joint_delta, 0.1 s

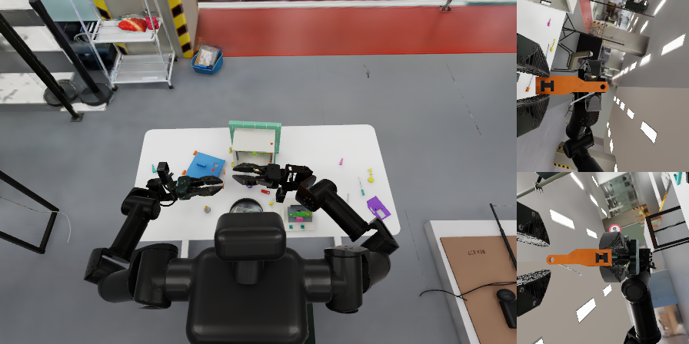R joints -28 -38 41 -104 119 -12 -46, 404 68 307, 2 99 14, -96 -2 28, 30. L joints -6 47 -14 -97 55 9 -74, 385 128 244, 4 -99 11, -96 -1 27, 22. Camera -122 -30 1256, 49 1 -87, 1 -100 -1

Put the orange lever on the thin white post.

R492513507497506495514501 L500500500500500500500478
